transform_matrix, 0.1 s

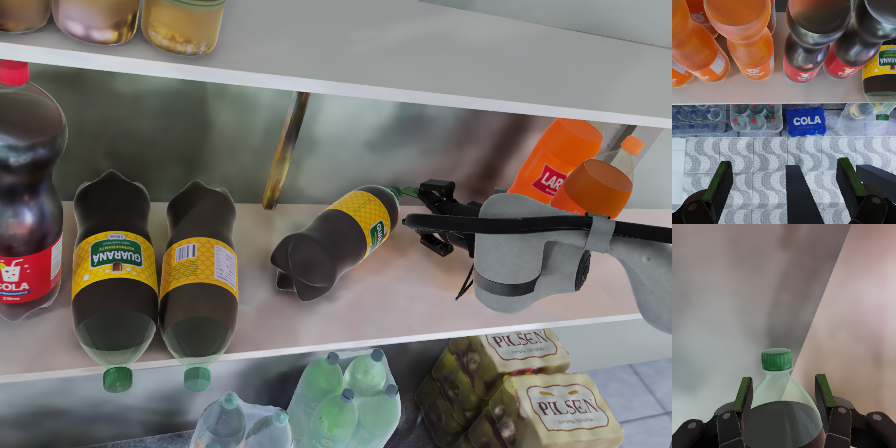R 701 -415 64, 85 31 -42, -36 -25 -90, 53. L 345 409 400, 46 0 -89, 2 -100 1, 85. Camera 3 204 718, 63 -44 -64, -31 -90 31
right matrix: 0.386 -0.359 0.850 0.701 -0.917 -0.246 0.313 -0.415 0.097 -0.900 -0.424 0.064; gripper: 0.053
left matrix: 0.886 0.017 0.463 0.345 0.022 -1.000 -0.005 0.409 0.462 0.014 -0.887 0.400; gripper: 0.085

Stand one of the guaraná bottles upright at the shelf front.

right matrix: 0.393 -0.342 0.854 0.707 -0.913 -0.253 0.320 -0.413 0.107 -0.905 -0.412 0.065; gripper: 0.054
